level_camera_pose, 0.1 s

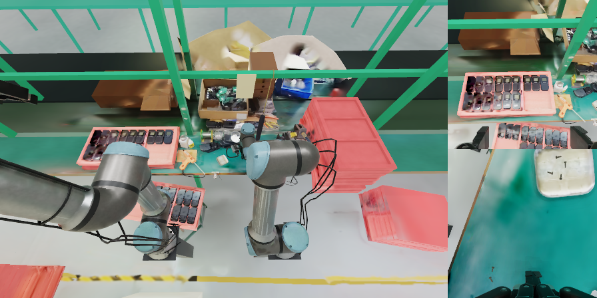R 124 1095 623, 0 100 0, -34 0 94, 2. L -542 341 368, -1 87 49, 100 1 0, 88. Camera 1126, -1 85 53, 100 1 0
R531774406500600500466500594002 L364585342499587549600501500088

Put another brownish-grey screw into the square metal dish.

R519774407500600500456500590000
